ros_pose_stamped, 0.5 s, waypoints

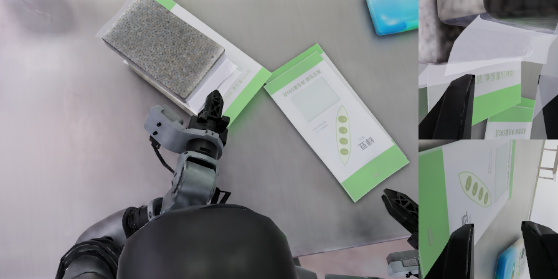R 108 -292 70, 79 48 -39, 33 20 92, 23. L 296 -21 91, 83 -25 -51, 38 -42 82, 32. Camera 111 6 687, 20 -2 -98, -12 -99 0
right_pose: {position: {x: 0.1081, y: -0.2916, z: 0.0700}, orientation: {x: 0.412, y: 0.724, z: 0.483, w: 0.271}}
right_gripper: {position: 0.0234}
left_pose: {position: {x: 0.2962, y: -0.0210, z: 0.0911}, orientation: {x: 0.766, y: 0.409, z: 0.352, w: 0.348}}
left_gripper: {position: 0.0316}

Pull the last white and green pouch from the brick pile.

right_pose: {position: {x: 0.1253, y: -0.2619, z: 0.0719}, orientation: {x: 0.380, y: 0.734, z: 0.500, w: 0.257}}
right_gripper: {position: 0.0237}
left_pose: {position: {x: 0.2827, y: -0.0149, z: 0.0833}, orientation: {x: 0.747, y: 0.405, z: 0.369, w: 0.377}}
left_gripper: {position: 0.0324}
